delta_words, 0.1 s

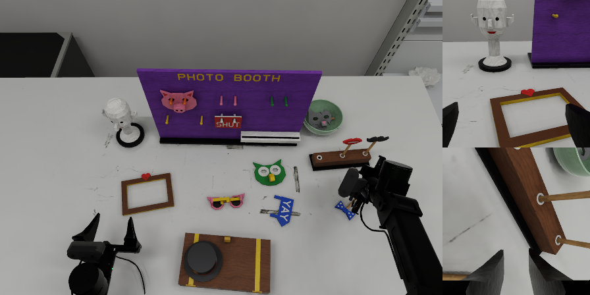R 394 840 372, 6 74 67, 38 -64 67, 22. L -298 809 237, 5 11 99, 100 -2 -5, 88. Camera 908, -1 87 49, 100 1 0

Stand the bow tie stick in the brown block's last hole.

R right 2 down 10 near 21 tipnear 15 ccw 19 tipright 19 open 1 L right 0
